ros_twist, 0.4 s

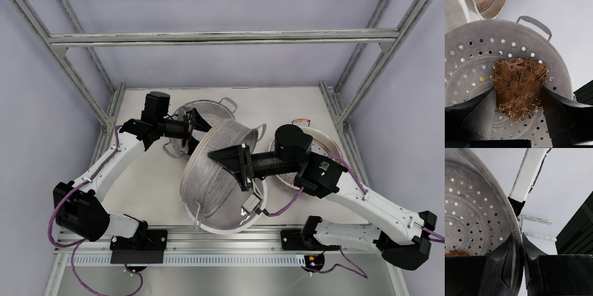R 118 20 430, -10 99 -12, -21 10 97, 10. L 240 32 316, 6 -94 -34, 41 -29 86, 64. Camera -165 -16 953, 51 2 -86, 1 -100 -2

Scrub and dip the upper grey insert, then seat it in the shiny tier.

right_twist: {linear: {x: 0.001, y: 0.000, z: 0.000}, angular: {x: 0.00, y: 0.00, z: 0.00}}
right_gripper: {position: 0.000}
left_twist: {linear: {x: 0.012, y: 0.017, z: -0.003}, angular: {x: 0.01, y: 0.01, z: 0.00}}
left_gripper: {position: 0.025}
